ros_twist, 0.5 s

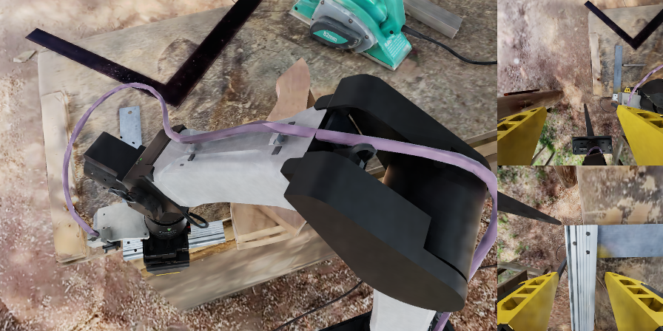R 241 39 17, 3 20 -98, 99 -13 0, 64. L 277 273 308, 48 0 -88, -2 -100 -1, 94. Camera 29 -23 595, 45 -17 -87, -32 -95 1

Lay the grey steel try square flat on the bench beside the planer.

right_twist: {linear: {x: 0.000, y: 0.000, z: 0.000}, angular: {x: 0.00, y: 0.00, z: 0.01}}
right_gripper: {position: 0.024}
left_twist: {linear: {x: 0.000, y: 0.000, z: 0.000}, angular: {x: 0.00, y: 0.00, z: 0.00}}
left_gripper: {position: 0.094}
